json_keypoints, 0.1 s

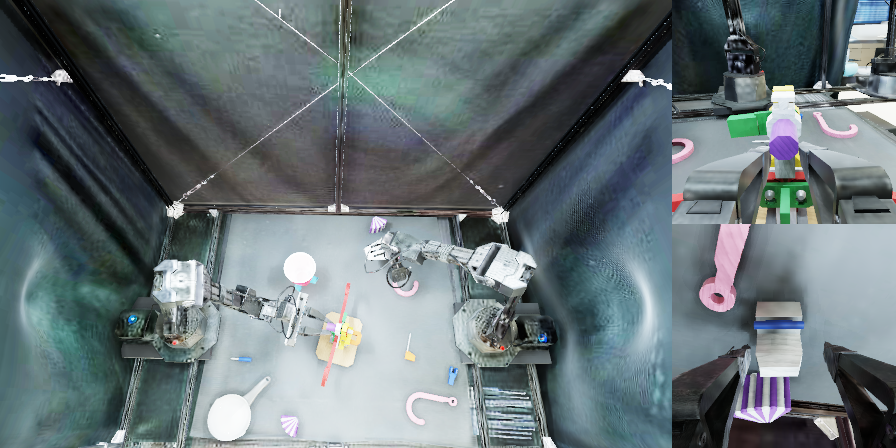R 272 -147 36, 25 9 -96, -32 95 1, 55. L -12 23 134, -23 -97 -1, -97 23 0, 19. Camera -219 16 1240, 44 -1 -90, 1 -100 1
{"right": {"points": [241.9, -158.0, 152.1, 284.0, -182.4, 36.2, 260.2, -111.5, 36.7]}, "left": {"points": [15.6, 139.8, 135.3, -30.7, 27.4, 133.9, 7.5, 18.5, 133.8]}}

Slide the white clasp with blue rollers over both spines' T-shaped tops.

{"right": {"points": [243.3, -163.9, 148.6, 284.7, -190.1, 32.7, 262.1, -117.8, 33.0]}, "left": {"points": [16.7, 138.1, 135.6, -22.5, 23.9, 134.2, 3.2, 18.1, 134.3]}}
